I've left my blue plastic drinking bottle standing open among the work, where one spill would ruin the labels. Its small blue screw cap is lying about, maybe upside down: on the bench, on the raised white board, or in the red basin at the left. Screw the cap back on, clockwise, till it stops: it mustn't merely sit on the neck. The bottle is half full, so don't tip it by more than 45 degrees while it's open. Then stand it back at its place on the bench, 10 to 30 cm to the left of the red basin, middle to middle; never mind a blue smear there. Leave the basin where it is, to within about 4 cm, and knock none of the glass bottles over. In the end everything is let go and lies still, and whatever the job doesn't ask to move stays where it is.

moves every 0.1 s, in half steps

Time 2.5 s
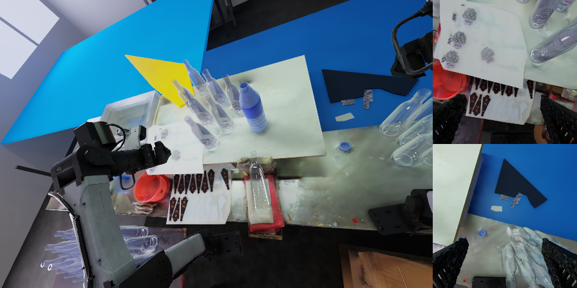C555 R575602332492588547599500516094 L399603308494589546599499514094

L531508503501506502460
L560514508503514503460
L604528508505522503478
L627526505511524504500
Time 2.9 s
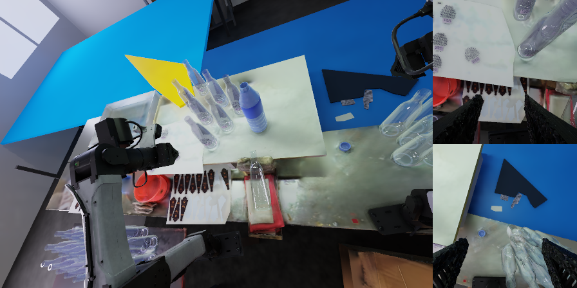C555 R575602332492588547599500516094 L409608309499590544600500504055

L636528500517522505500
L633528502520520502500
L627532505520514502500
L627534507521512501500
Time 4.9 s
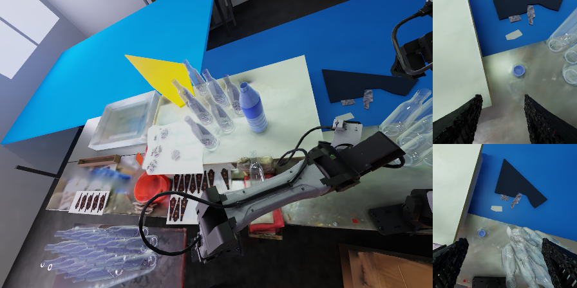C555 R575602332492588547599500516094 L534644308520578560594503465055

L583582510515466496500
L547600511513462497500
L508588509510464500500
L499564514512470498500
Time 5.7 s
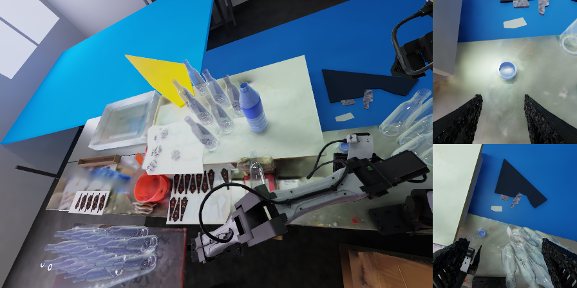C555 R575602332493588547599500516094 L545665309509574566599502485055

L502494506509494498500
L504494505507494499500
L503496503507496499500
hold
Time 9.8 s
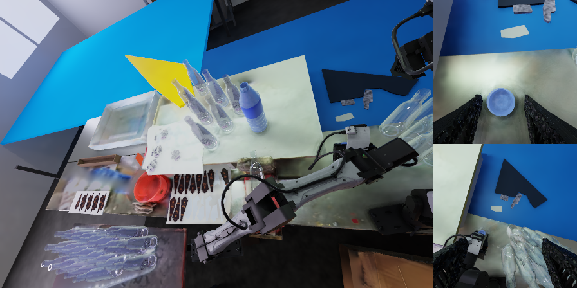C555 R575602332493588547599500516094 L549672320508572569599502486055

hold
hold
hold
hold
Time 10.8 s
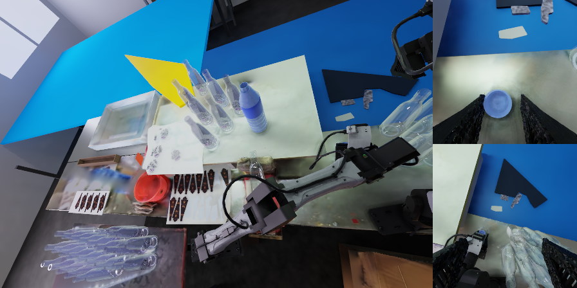C555 R575602332493588547599500516094 L550672321509571570599501486043

L495502497498498501488
L495504497498498501488
L495502497498500501488
L495504497498500501488
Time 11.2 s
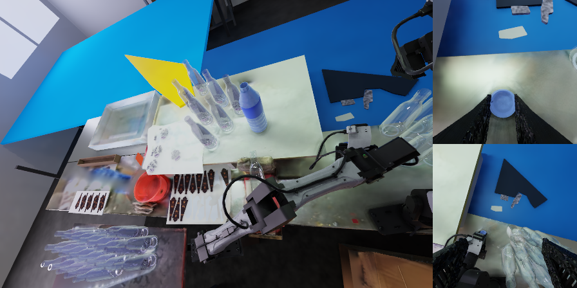C555 R575602332493588547599500516094 L550672321509571570599501486030

L495504497498500501488
L495504497498500501494
L495504497498500501494
R482496497510488500460 L495480494501500502494
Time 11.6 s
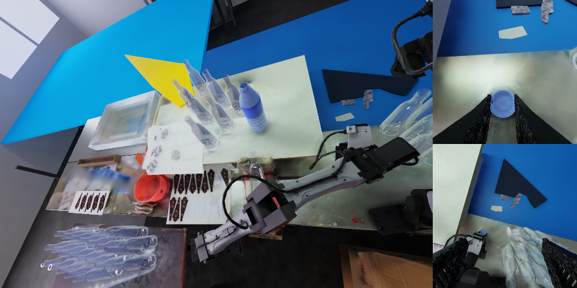C555 R575602333493588547599500516085 L550672321509571570599501486029

R465494495522478498460 L497458493506500501504
R437484489538462500476 L493418488509502495500
R413466488556446499500 L487378487514502491500
R403452491567438503500 L471348493511510473500
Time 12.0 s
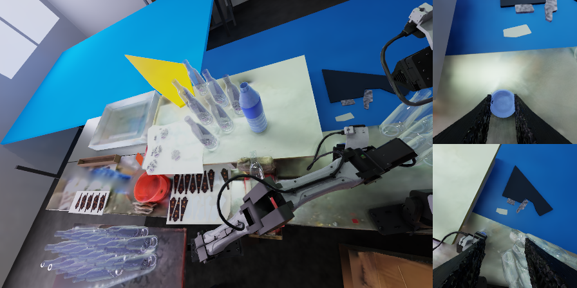C555 R569604330487584553596496529052 L548671320507572569599503486029

R398450498570434507500 L466324502512516451500
R394450503570434510500 L455308508511526432500
R390448504571432514500 L466296522511532412500
R388440501574432518500 L459298536511534406500
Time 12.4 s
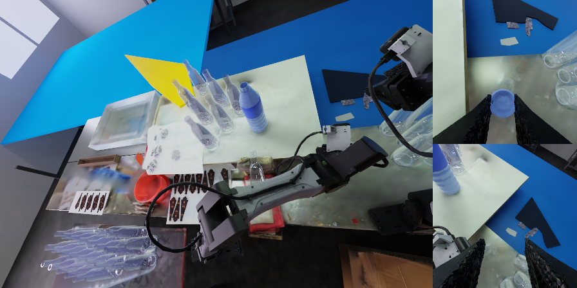C555 R555603327466566567583488554052 L539654313531570564595481475029

R388434498575432522500 L434300551515528411500
R386428492576430523500 L427306549516528412500
R383426487577430528500 L448304519517540406500
R382424482576430531500 L463298496521546403500
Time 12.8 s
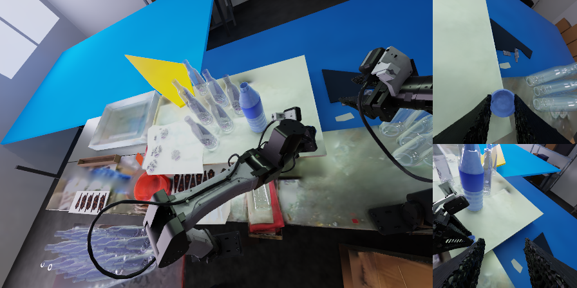C555 R540602327440543568566478572052 L520636324555555562581448473029

R382420475577432535500 L461292487524550403500
R384412471578434539500 L451284488527548400500
R387408466578434542500 L442280485527546400500
R398410467572440544500 L444288476531544405500
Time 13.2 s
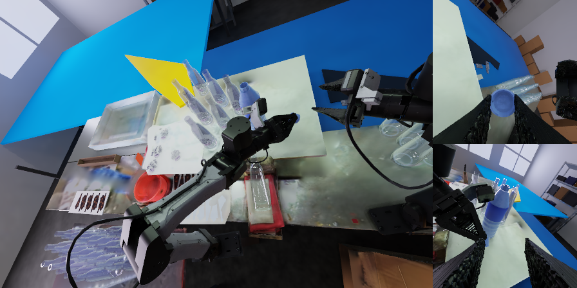C555 R520598325414510551544461581052 L507614327582521554545419462029

R408416466564446544500 L445294467533544411500
R431428466553458537500 L457320460533540427500
R453428464544468532500 L463340458532534441500
R477430465536478525500 L479378455530526460500
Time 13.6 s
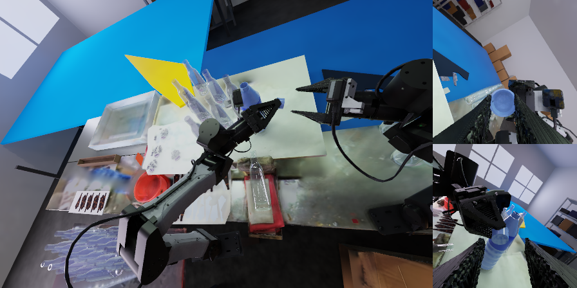C555 R509594324406490534534451580052 L501597328589490545513412454029

R489448473524486517500 L490412459525520474500
R494470479513490510500 L495438465520514484500
R495484484507492505500 L494450471518510488500
R494492487503492503500 L494456477518506490500
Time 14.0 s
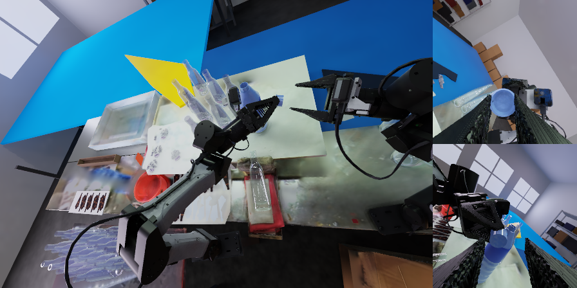C555 R509589322406483530535446577052 L501592326590483540506413451029

R494494489500494503500 L494460479516506492500
R495496491 L493462482515504493500
R498500494 L493470485512502496500
L494476489509500495500
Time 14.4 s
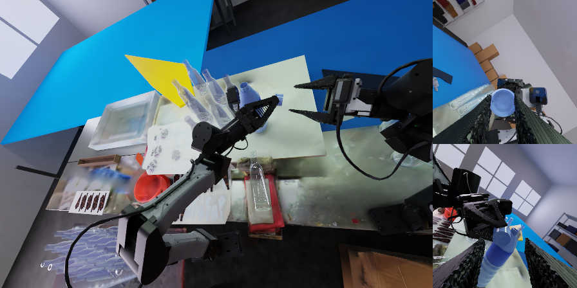C555 R508588321406482527533447578052 L500589324591479537502415447029

L497482493506500498500
L497490497
hold
hold
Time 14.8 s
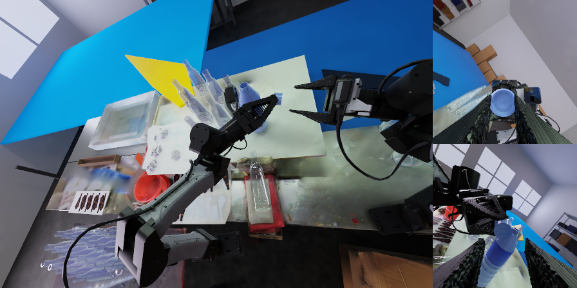C555 R508588321406482527533447578052 L500587323590477536501417445029

L500504503
L500504503
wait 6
R488496502
R476494502
R464490509
R458486521
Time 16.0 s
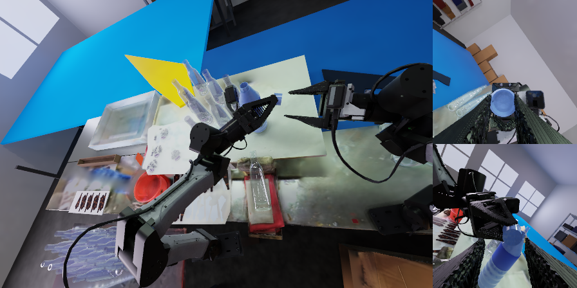C555 R504590319404483524529448580052 L500587324591478536501416445029

R467480529504508502500
R476476527506510501500
R488478523507508502500 L503500497
R494478518507508502500 L506500495
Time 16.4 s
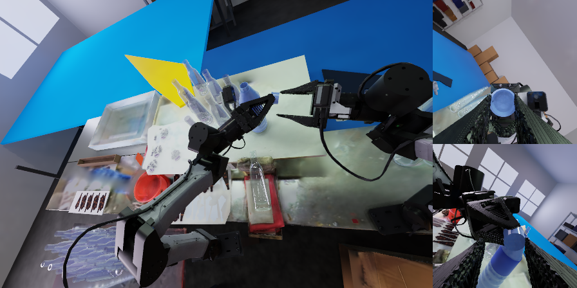C555 R500589321405483525530448580052 L498587325590478538502416445029

R497478515507508502500 L506500495
R496478514507506502500 L506500495
R496478514504506502500 L506500495
R496478514504506502500 L506500495
R497480513504506502500 L508502494
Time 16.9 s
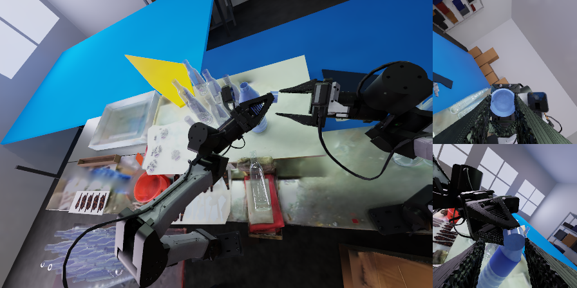C555 R500589321405483525530448580052 L498587326589477540503417445029

R500484510504506502500 L508504491
R501488507504504502500 L511506491500506503500
R500494503 L508506494
R500506500 L496504508
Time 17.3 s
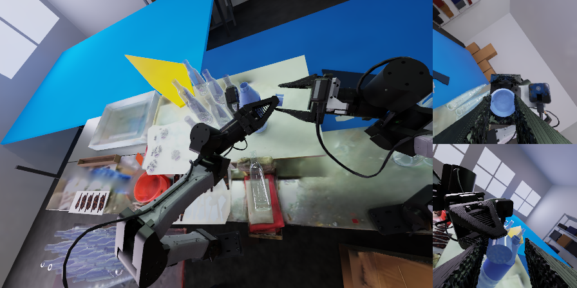C555 R500586323406481527533446578052 L500587322591478535501417444029

R500508497 L490502513499494498500
R500506497 L490500513499494498500
R500506497 L493500511
R500506497 L495500509
R500506497 L495500509
R500506497 L496500508
R500506497 L495500507
R500506497 L496500508
R500506497 L495500507
R500506497 L497500505
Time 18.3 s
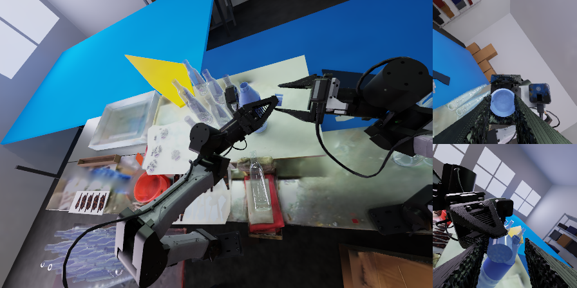C555 R500586323406482527533446578052 L500587323591478535501417444029

R500506497 L498500504
R502506499
hold
hold
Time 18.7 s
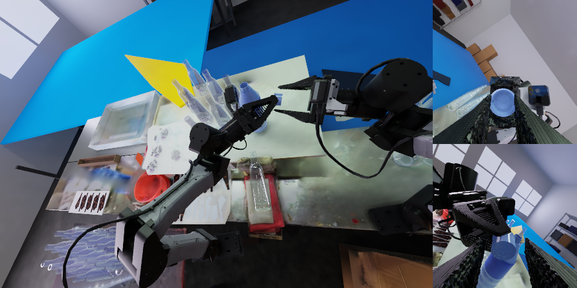C555 R500587323405482527532447578052 L500587323591478536502417445029

hold
hold
R500498500501500502494
R500498500501500502494
R500498500500500500488
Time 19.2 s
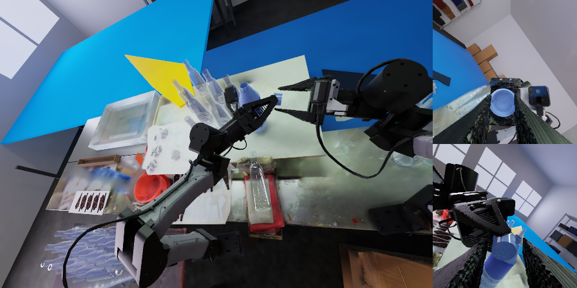C555 R500587322405482527532446578045 L500587323591478536502417445029

R500500500500502500488
R500500500500502500488
R500500500500500500488
R501500502500500500488
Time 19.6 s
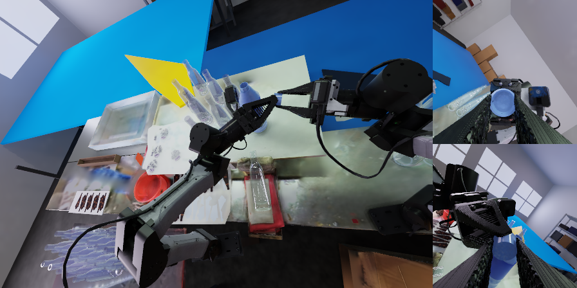C555 R500587322405482526532446578030 L500587323591478536502417445029

R501498502500502500488
R500498500500500500494
R500500500500500500494
R501498502500502500494
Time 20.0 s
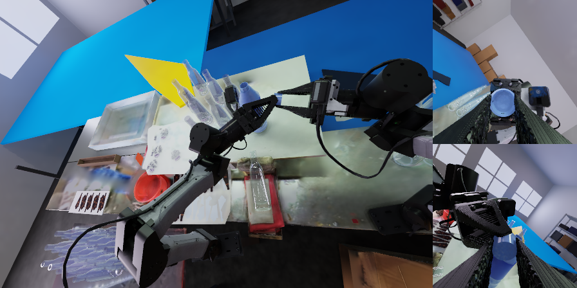C555 R500587322405482526532446578030 L500587323591478536502417445029

R500498500500500500504
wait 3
L502500499500500500519
L502500499500500500519
L502500499500500500513
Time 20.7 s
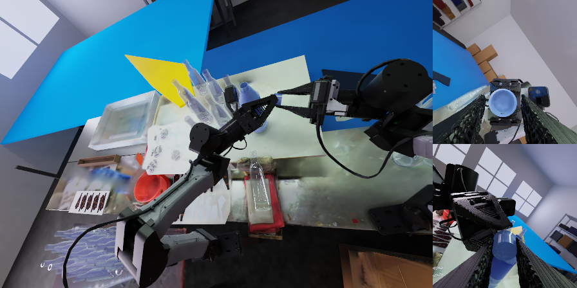C555 R500587322405482526532446578030 L500587323590478536501417445046

hold
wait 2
R517502496502500496500 L485500504
R533506494502500493500 L471496508501500502500
R532506495509500472500 L453510502510490518540
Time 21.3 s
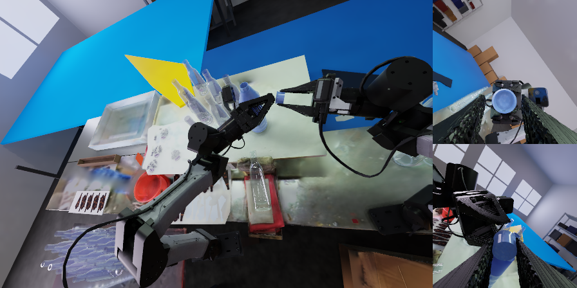C555 R502587323405483528532445577030 L497587326589478539503417445056

R520508496516496453500 L443522490518484532540
R504510499520494440500 L446536472526480548526
R503514503520492432500 L451538465531478557506
R503536503518494424500 L457552473530476563500
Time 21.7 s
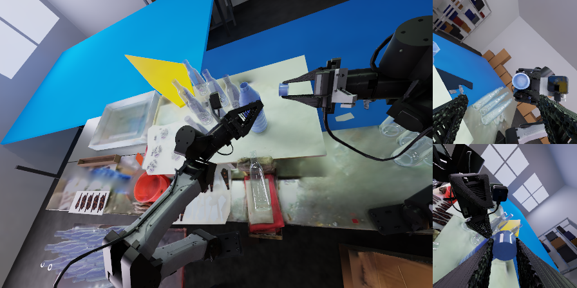C555 R504581323404499527520430569030 L489589324588487546521424438091

R503554507513494417500 L456570484527472565500
R506566511512496413500 L456586500524466568500
R509570511512498410500 L454590507524462568500
R512566506514498406500 L454586514526462569500
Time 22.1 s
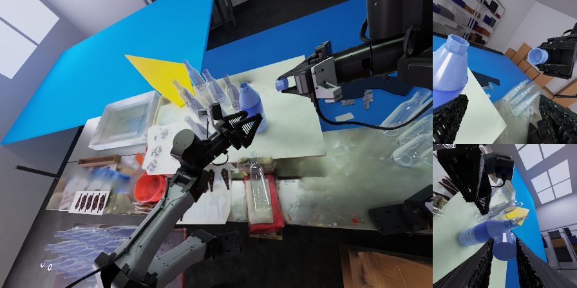C555 R503581327410534529488420558030 L482598324580506560553446434091

R515562503514498406500 L457584517526462569500
R522558505516498405500 L461580522526462569500
R528558506516500405500 L464578522526464569500
R531554506515500411500 L463574525525464565500
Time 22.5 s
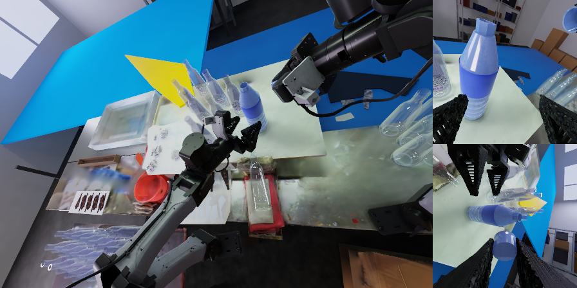C555 R501582329430563533456424548030 L477610328563520575577474442091

R534552503513500415500 L463574530522466559500
R535546502509502428500 L467570529517474546500
R535540502506502441500 L470558527512480531500
R531536500500502459500 L483524517512488518500
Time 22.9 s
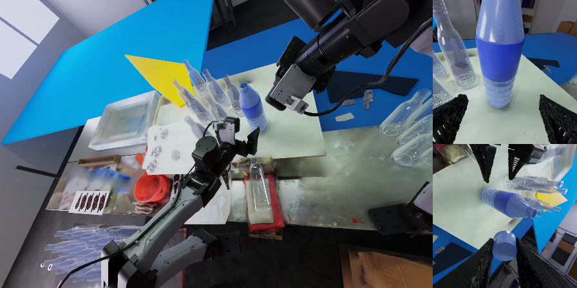C555 R503585330450578538435437543030 L472622332548530583587494451091

R524528498499502473500 L492496509512494508500
R515524496496502483500 L498484504511498504500
R507518497497500487500 L502484499510500502500
R502514496498500491500 L503488497507502502500
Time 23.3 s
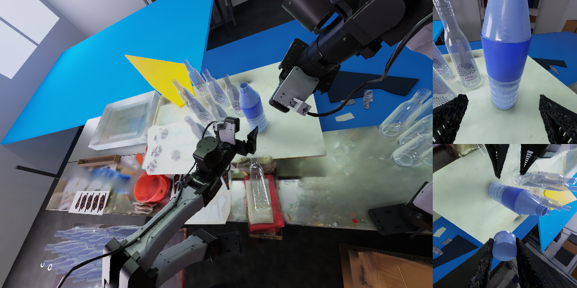C555 R506587330456581539431442543030 L471622333545528585589498454091

R499512498497500493500 L503490497507502502500
R499512498498500494500 L505494496
R498510501 L503494495
R500506500 L503496495
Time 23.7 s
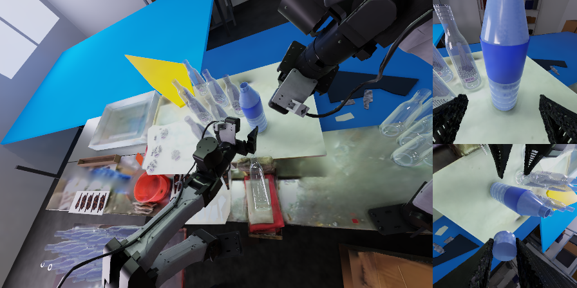C555 R505588330458582538429444544030 L471622333545527585588499453091

L502496496
L500496497
L499496498
L499496498
L499494498
L499494498
L499496498
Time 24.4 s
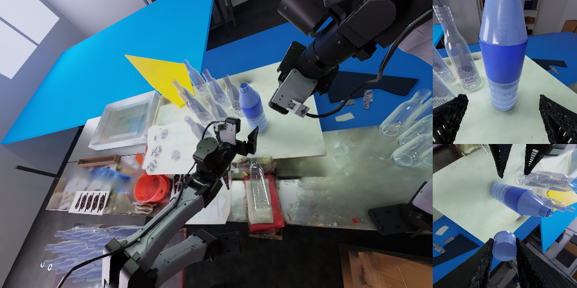C555 R506588330459583538429445544030 L472621333546526585588500453091

hold
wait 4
L507494515
L514488527
L526492551
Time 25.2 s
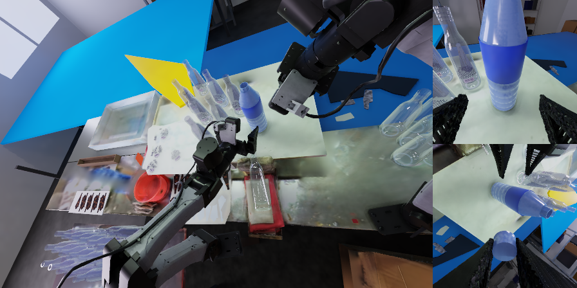C555 R506589330459583538429445544030 L472621333546526585588500453091

L538492575
L544498583
L542500580
L535494565
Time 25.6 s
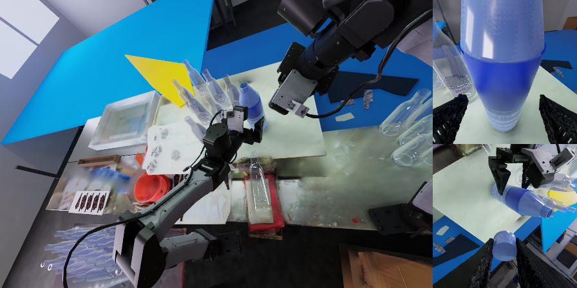C555 R506589330459583538429445544030 L477624343545529584588500453091

L529490554
L519484536
L514484527
L509486521
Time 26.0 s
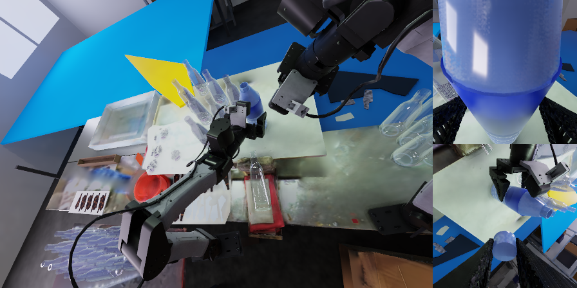C555 R506589330459583538429445544030 L479624347545528585588500453091

L508488519
L508490519
L510490518
L507492515
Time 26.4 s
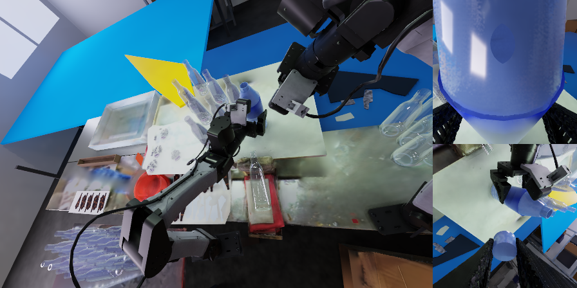C555 R506589330459583538429445544030 L480623349546527585588500453091

L503496507
L501500504
hold
hold
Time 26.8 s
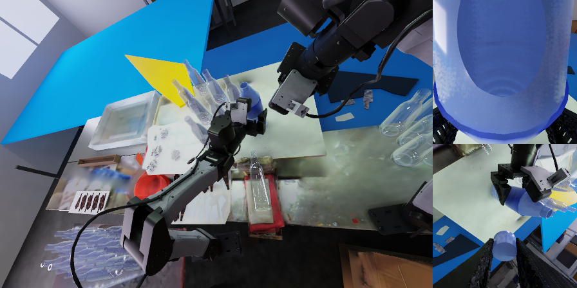C555 R506589330459583538429445544030 L481623349546526585588500453091

hold
hold
hold
L500500500500500500460
L500500500500500500460
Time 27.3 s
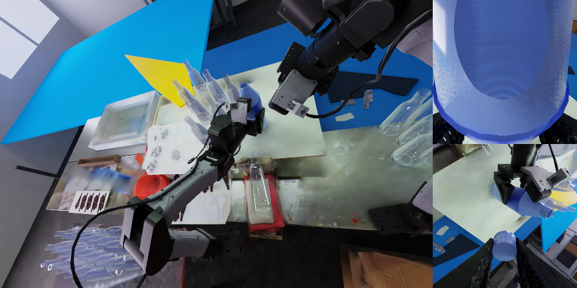C555 R506589330459583538429445544030 L481623349545526585588500453070

L500500500500500500460
L500500500500500500460
L500500500500500500460
L500500500500500500460
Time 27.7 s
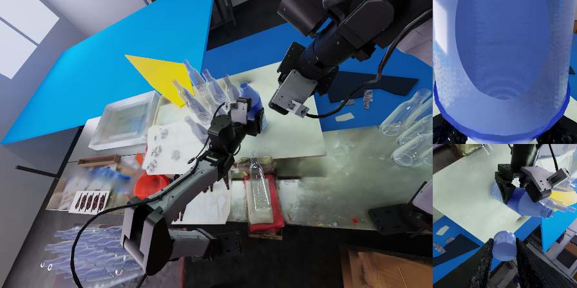C555 R506589330459583538429445544030 L481623349545526585588500453067

R509496492 L502484499
R517492486 L502470499
R530486473502500499500 L514462489509500511490
R543474465506502501500 L526456479518500519490
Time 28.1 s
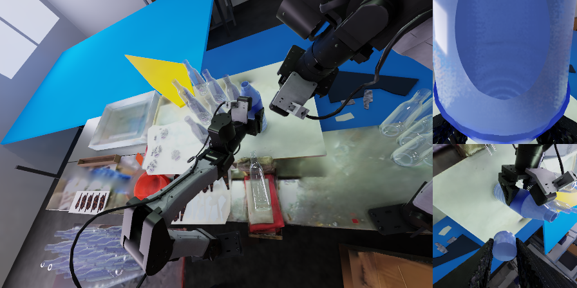C555 R506590329460584537428447545030 L481623350545528585588500453067

R553466457506502501500 L538454467529502526490
R554466456507502499500 L544454462534502529490
R547476462 L540456460540500530490
R540488467 L534458462544498529490
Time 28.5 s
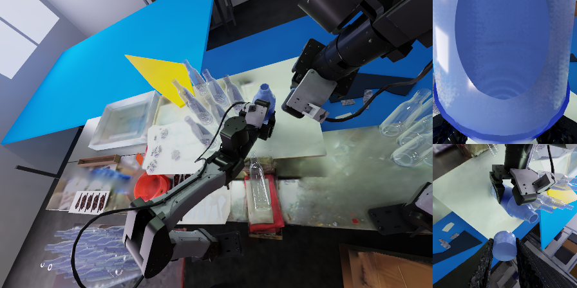C555 R511586325459582540429444543030 L490622344544527585584519450067

R529496476 L528460464548496528490
R522496482 L526462469550494526490
R520496484 L526462471549494522490
R519496485 L524464475548494518490
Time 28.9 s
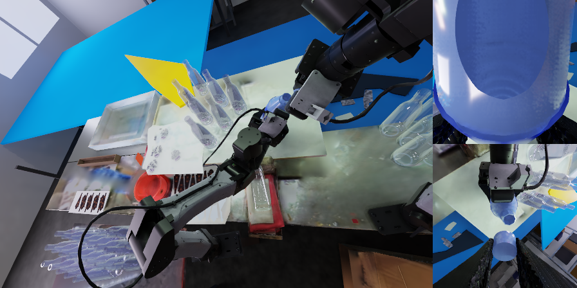C555 R513586324460582540429444543030 L497622338543520588577542452067

R519494485 L514462479540494511490
R519494485 L506460485536494507490
R516494487 L497460490527494499490
R512494490 L492458493522494495490
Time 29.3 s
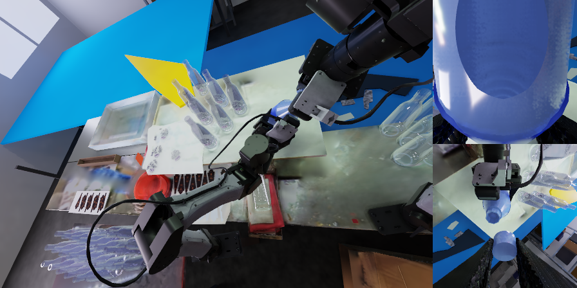C555 R514585322461583540428445543030 L500623336542514590572555458067

R506496495 L491458495518494490490
L491458495516496487490
L492460493514496489490
L494464492513496487490
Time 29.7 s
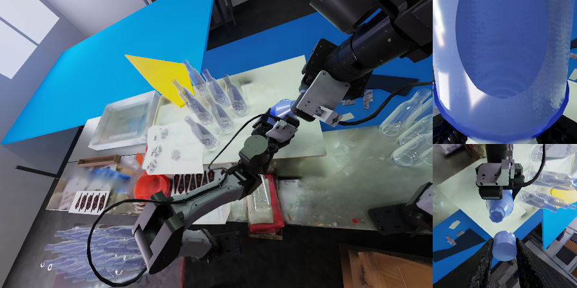C555 R515585321461583540428446543030 L500622336541512591572557460067

L495466494511498488490
L496466495510498490490
L496468498508500491490
L496474498508500494490
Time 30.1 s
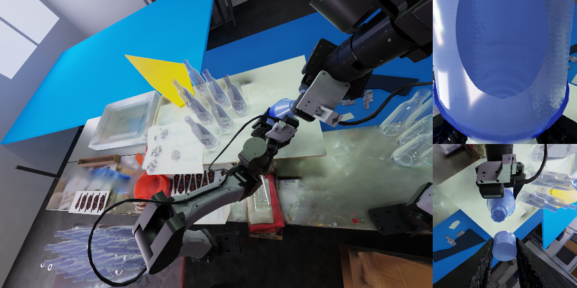C555 R515585321461583540428446543030 L500620336540507591574556463067

L497480497505500496490
L497486497
L497488497
L497490497
